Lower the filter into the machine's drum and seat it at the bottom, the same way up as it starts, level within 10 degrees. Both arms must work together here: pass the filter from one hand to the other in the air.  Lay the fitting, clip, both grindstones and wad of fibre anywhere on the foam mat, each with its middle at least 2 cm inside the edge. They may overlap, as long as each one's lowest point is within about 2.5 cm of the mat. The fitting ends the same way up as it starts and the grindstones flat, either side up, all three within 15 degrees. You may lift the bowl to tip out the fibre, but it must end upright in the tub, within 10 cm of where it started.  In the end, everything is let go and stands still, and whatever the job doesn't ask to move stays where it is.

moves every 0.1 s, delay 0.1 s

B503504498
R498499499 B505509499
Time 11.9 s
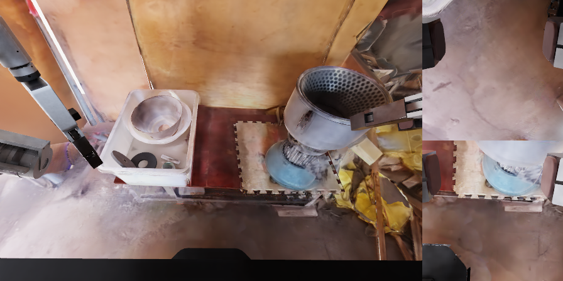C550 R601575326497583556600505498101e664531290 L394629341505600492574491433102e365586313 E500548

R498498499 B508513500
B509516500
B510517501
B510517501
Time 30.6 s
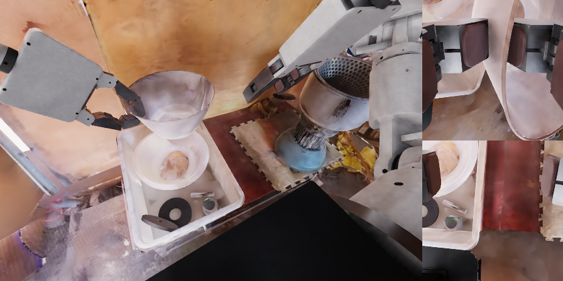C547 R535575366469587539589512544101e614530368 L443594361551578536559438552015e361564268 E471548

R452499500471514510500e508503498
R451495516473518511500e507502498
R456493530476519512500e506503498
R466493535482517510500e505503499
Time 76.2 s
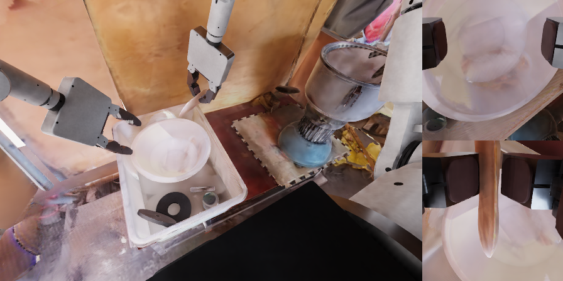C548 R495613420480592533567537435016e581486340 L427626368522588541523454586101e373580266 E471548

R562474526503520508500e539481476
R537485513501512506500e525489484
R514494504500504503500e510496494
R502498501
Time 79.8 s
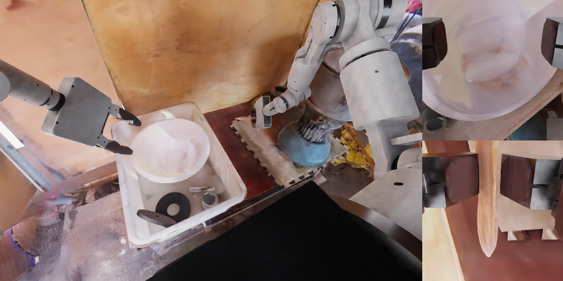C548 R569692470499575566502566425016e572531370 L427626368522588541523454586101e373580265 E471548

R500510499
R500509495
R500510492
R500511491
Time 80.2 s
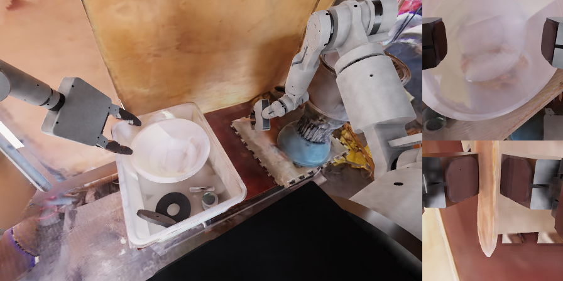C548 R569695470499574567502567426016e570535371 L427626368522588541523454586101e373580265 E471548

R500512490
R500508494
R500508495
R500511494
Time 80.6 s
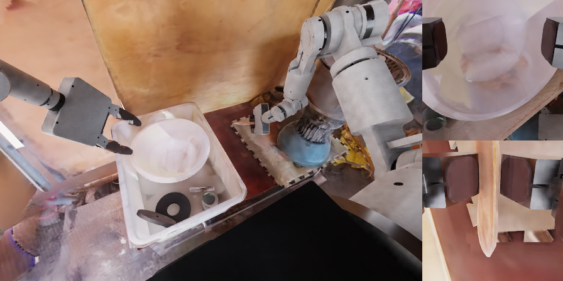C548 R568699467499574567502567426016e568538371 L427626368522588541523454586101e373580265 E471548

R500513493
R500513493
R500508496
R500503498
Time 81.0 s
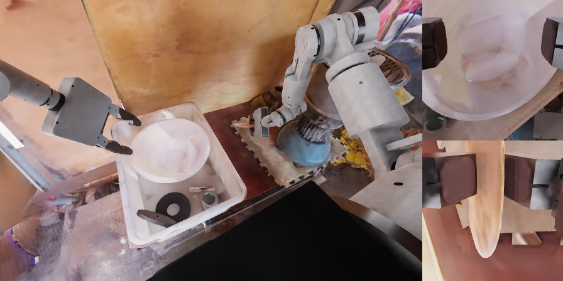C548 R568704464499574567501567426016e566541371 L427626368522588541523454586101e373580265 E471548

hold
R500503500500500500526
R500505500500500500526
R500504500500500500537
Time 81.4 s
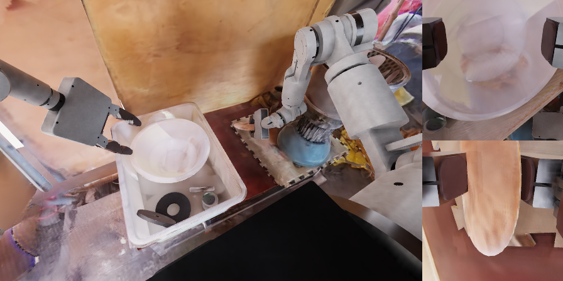C548 R569705463499575566502566425037e566542371 L427626368522588541523454586101e373580265 E471548

R500503500500500500529
R500501494500500500538
R500500488500500500530
R500500490500500500511
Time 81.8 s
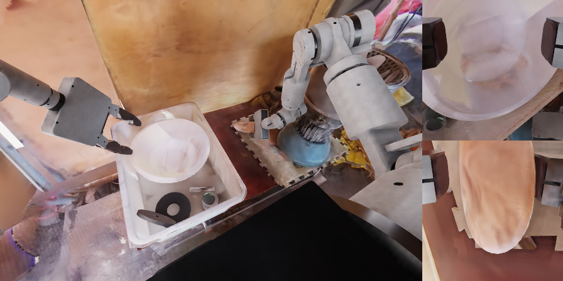C548 R569705463499574567501567426090e565543371 L427626368522588541523454586101e373580265 E471548

R500498489
R500495488
R501495488
R500495488
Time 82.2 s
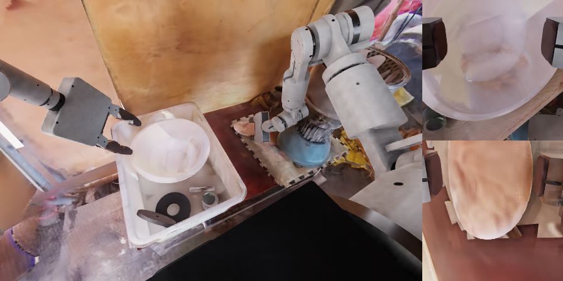C548 R569705457499574567501567426098e563541370 L427626368522588541523454586101e373580265 E471548

R500496491
R500493495
R501489496
R501487497
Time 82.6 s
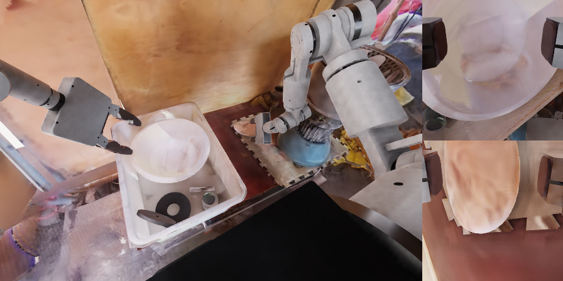C548 R569702453499575566501566425100e562539369 L427626368522588541523454586101e373580265 E471548

R501486497
R500486497
R500486496
R500486496
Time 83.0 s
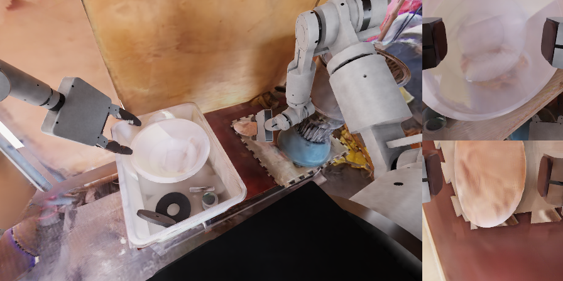C548 R569697452499575566501566425100e563533368 L427626368522588541523454586101e373580265 E471548

R500489498
R500495500
hold
hold
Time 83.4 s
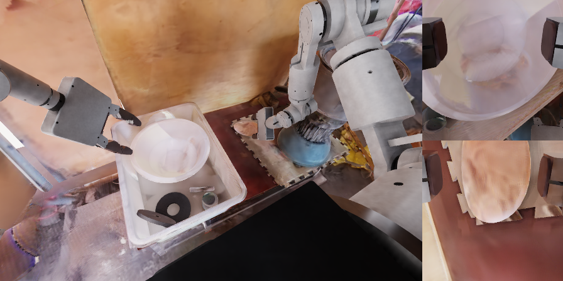C548 R569693451499575567501567425100e563529367 L427626368522588541523454586101e373580265 E471548

hold
R499500499e501499500
R495499497498500500500e504494499
R490497494496499500500e509487498
R483492493495497501500e514481497
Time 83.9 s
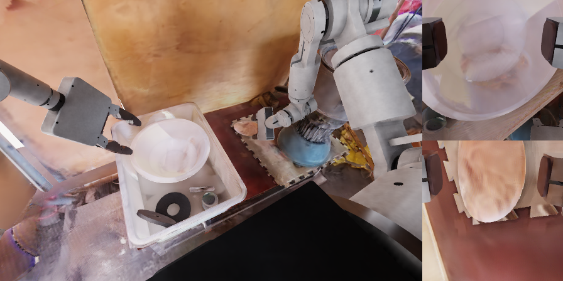C548 R569693450499576565502565424101e564527367 L427626368522588541523454586101e373580265 E471548

R477489490494496501500e519476496
R472483488493495501500e523472494
R465478484492493501500e527468491
R460471481491491501500e531466488
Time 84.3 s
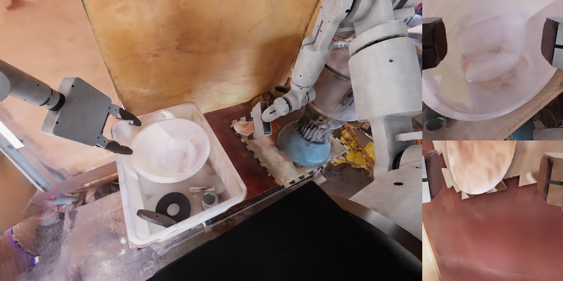C548 R558688444495583556508556418101e573516364 L427626368522588541523454586101e373580265 E471548

R456464477491489502500e535466486
R453456474492486503500e538467483
R453449472493484503500e540468480
R455442470494483502500e540471477
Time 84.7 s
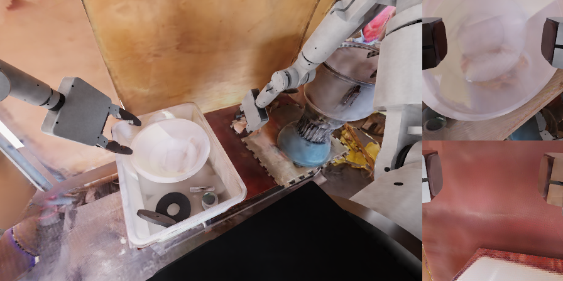C548 R540672433484589542524545414101e588502358 L427626368522588541523454586101e373580265 E471548

R459437467496481502500e542474475
R465433467498479502500e543478474
R472433463498480501500e542482474
R478433464500479500500e541487474
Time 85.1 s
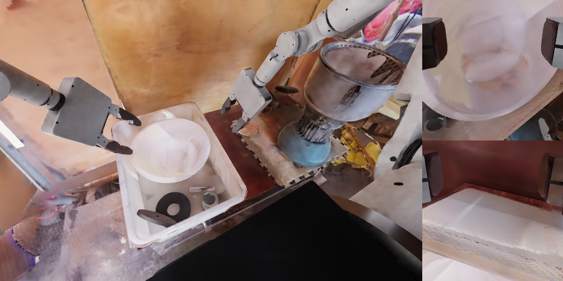C548 R525647416473592528548538421101e605492348 L427626368522588541523454586101e373580266 E471548

R485435465502479500500e539490474
R492440467503481500500e537494476
R498446469503483499500e533497478
R501453473503484499500e529499481
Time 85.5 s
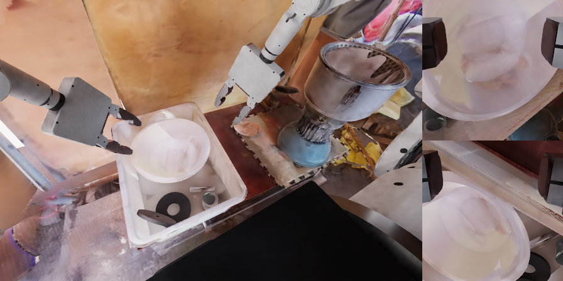C548 R521621401467592521570538440101e621488337 L427626368522588541523454586101e373580266 E471548

R504461477503486499500e524501484
R505469482503490499500e520502487
R504478487502493499500e514502491
R501487493502495500500e508502495
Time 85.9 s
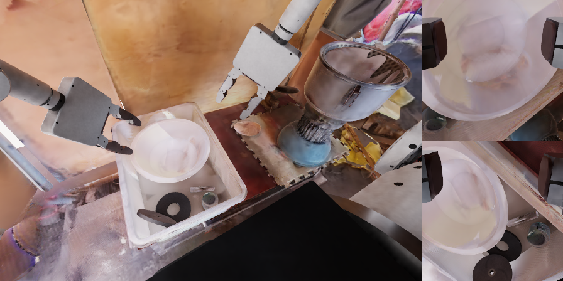C548 R523606391466592517581538456101e630488331 L427626368522588541523454586101e373580266 E471548

R499495497e504501497
R499499498
hold
hold
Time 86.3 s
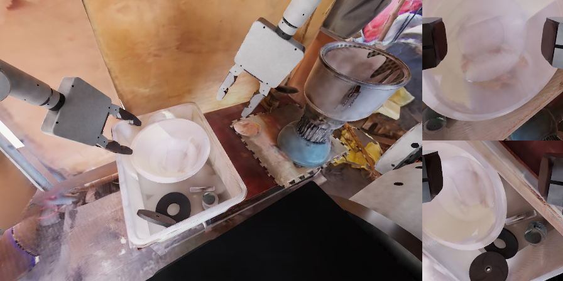C548 R523604390465592518582539459101e632488330 L427626368522588541523454586101e373580266 E471548

hold
R498501500501499499500e497499501
R494503501504494496500e488496503
R487505501507488493500e476492505
R479510499510483489500e464490508
R468515493512477487500e452490511
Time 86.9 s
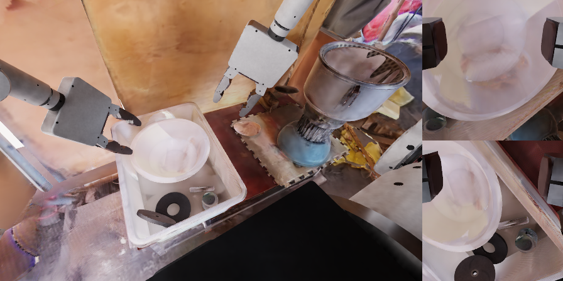C548 R519605390470593521590535473101e625486331 L427626368522588541523454586101e373580265 E471548

R456521482513471486500e444493513
R447528468512467486500e437498515
R437536450510462487500e431505517
R433541433507460489500e430512516
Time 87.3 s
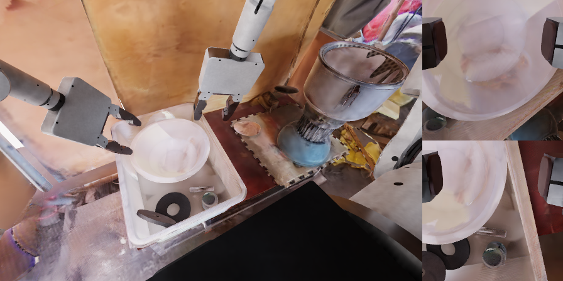C548 R499614381477593528596517522101e601484337 L427626368522588541523454586101e373580265 E471548

R432545414504459491500e429519515
R439543400502461493500e433524513
R448540391499463496500e439528510
R460533393497467498500e449528507
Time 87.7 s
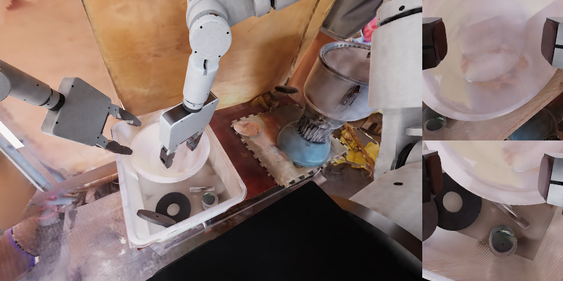C548 R471631344474595519568504574101e573491343 L427626368522588541523454586101e373580265 E471548

R472523405496473500500e459525504
R482516423496480500500e470520502
R492509455497489500500e482513501
R497503483499496500500e494505500
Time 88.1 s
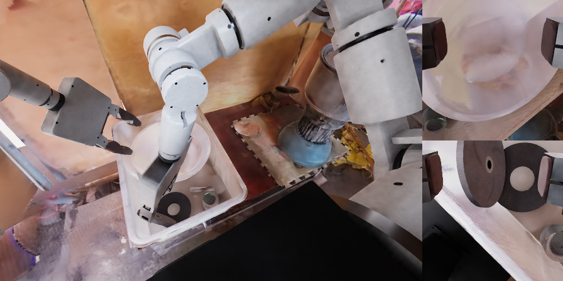C548 R460640309470595504537507592101e557500345 L427626368522588541523454586101e373580265 E471548

R500501497
R500500499
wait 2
R499506500500500500460
R498512499499500500460
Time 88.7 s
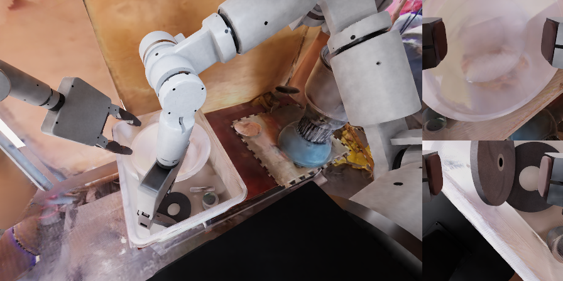C548 R459641306470595504535508593081e555502345 L427626368522588541523454586101e373580265 E471548

R498514498499500500495
R498514499
R498514499
R499514499500501500500e494511505
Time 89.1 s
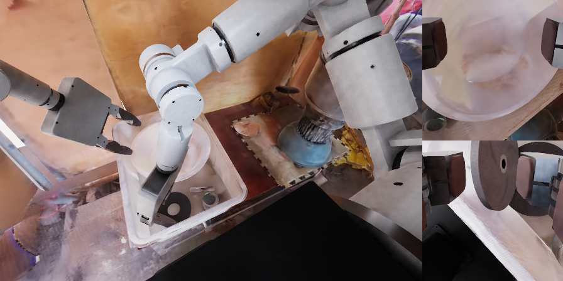C548 R458646306470595503535509593058e552504345 L427626368522588541523454586101e373580265 E471548

R499513499e494512506
R497513498
R496513499
R497513500
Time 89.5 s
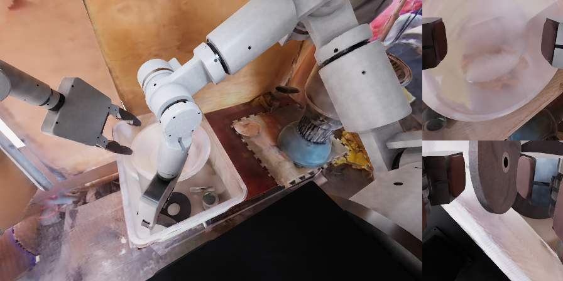C548 R457652306470595503536509593058e549508346 L427626368522588541523454586101e373580265 E471548

R497514500
R496514500
R497512500
R497512500
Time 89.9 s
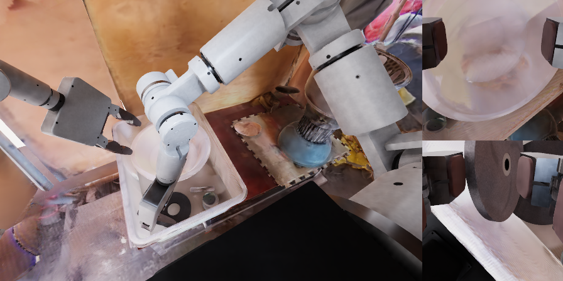C548 R455657306470595503536508593058e546511346 L427626368522588541523454586101e373580265 E471548

R500500500
R500500500
R495504501
R499503499
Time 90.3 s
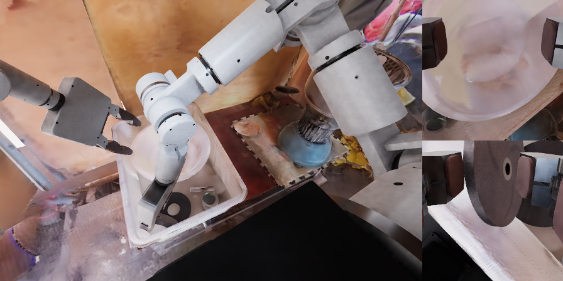C548 R454658306469595503536509593058e545511346 L427626368522588541523454586101e373580265 E471548

hold
hold
R498503500
R496506500
R496509500502499500500
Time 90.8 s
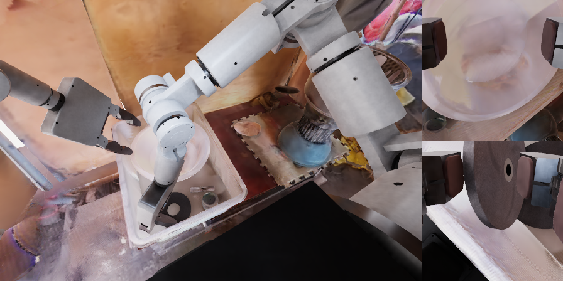C548 R454659306469595503536509593058e544512346 L427626368522588541523454586101e373580265 E471548

R497511501503497499500
R499510501
R498508502
R499507502
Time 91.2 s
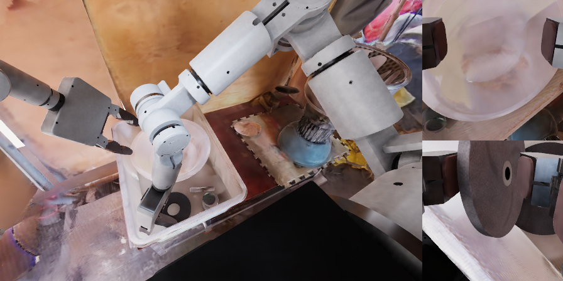C548 R453663306470595505534506594058e541514344 L427626368522588541523454586101e373580265 E471548

R499506501
R500502503500501500478
R502498506500500500478
R503497509500500500477
